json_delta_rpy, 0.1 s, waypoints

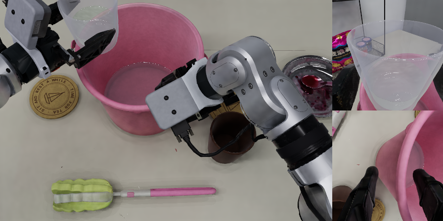R 341 -55 166, 10 51 -85, 76 51 40, 39. L 425 63 259, 73 -68 -11, -68 -73 2, 75. Camera 82 -59 693, 42 2 -91, 4 -100 0

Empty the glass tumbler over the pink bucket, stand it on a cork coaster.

{"right": {"position": {"x": 2.1, "y": 2.8, "z": 6.2}, "rotation": {"roll": 1.1, "pitch": -0.5, "yaw": 0.3}, "grip": 0.48}, "left": {"position": {"x": 12.4, "y": -9.5, "z": 6.0}, "rotation": {"roll": -0.1, "pitch": -1.4, "yaw": 0.6}, "grip": 0.41}}
